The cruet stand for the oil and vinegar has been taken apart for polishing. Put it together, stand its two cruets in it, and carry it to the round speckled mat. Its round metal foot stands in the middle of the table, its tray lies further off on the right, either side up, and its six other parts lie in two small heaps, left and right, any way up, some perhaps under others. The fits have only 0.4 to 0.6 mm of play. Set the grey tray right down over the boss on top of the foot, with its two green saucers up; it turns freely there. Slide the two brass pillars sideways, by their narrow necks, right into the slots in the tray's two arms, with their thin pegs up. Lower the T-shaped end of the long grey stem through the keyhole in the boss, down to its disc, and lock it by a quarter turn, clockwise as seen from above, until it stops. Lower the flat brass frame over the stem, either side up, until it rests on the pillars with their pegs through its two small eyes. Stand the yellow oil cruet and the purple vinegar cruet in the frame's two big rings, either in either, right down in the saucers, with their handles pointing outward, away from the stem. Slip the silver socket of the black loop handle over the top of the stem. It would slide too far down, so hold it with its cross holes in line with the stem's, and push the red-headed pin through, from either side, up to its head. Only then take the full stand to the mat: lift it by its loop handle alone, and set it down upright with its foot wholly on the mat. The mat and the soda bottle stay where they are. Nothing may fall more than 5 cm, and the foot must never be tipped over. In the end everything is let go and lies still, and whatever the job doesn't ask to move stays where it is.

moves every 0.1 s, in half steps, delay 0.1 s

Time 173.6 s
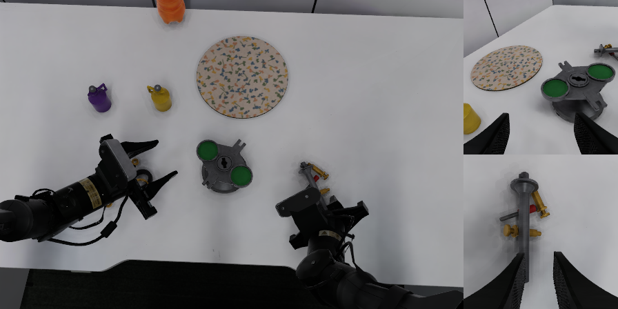C572 R546705293522578559578449537024 L465696308578539549549513414059

R494496502 L425542439484536497500
R494496502 L429540431482534495500
R496496500 L445532432480528493500
R496498500 L455524438482522491500
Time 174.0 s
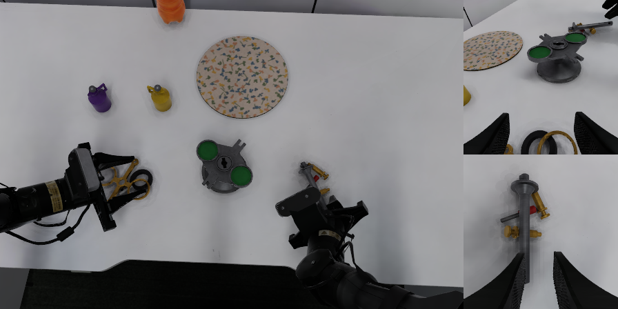C572 R546704294522578559578450537024 L452702301585542532532508406059

L476514457486514491500
L493506474492506492500
L499502486494502494500
L502502490494500494500
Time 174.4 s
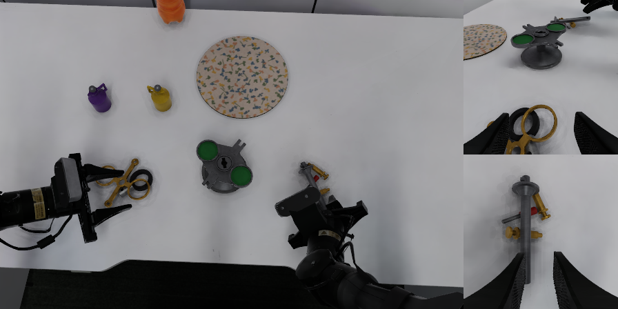C572 R546704293521578559578450537024 L448704296588542524525503403059

L502502490494500494500
L504502490494500494500
L502502492496500496500
L502500494
